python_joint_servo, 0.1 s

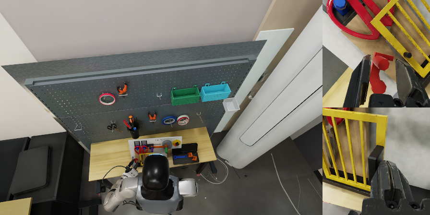R joints -17 -16 71 11 36 -12 -37, 235 30 108, 81 41 -41, 40 -91 -11, 0. L joints 17 39 -16 17 25 -40 18, 209 174 120, 91 -37 -20, -40 -61 -68, 31. Camera -149 -17 1328, 57 2 -82, 4 -100 0
right.servo_j([-0.290, -0.286, 1.232, 0.191, 0.631, -0.213, -0.645])
right.gripper.move(0.000)
left.servo_j([0.303, 0.689, -0.277, 0.305, 0.435, -0.704, 0.314])
left.gripper.move(0.031)

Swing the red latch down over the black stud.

right.servo_j([-0.305, -0.167, 1.253, 0.272, 0.595, -0.197, -0.664])
left.servo_j([0.303, 0.691, -0.273, 0.310, 0.426, -0.708, 0.316])
left.gripper.move(0.030)
